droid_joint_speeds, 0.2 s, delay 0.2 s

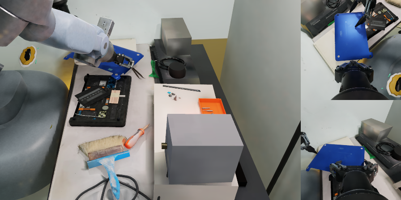R joints -6 58 -79 88 62 -8 3, 384 84 71, 22 69 -69, 91 -40 -10, 103. L joints 96 -86 -37 -122 57 41 64, 214 226 70, 24 -12 -96, -65 -75 -7, 0. Camera 434 -839 656, 5 77 -64, 100 -7 0

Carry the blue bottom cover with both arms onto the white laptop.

[0.06, 0.40, 0.04, -0.47, -0.15, -0.02, -0.49, 0.00, 0.16, -0.03, -0.05, -0.05, -0.17, 0.00, -0.27, 1.00]
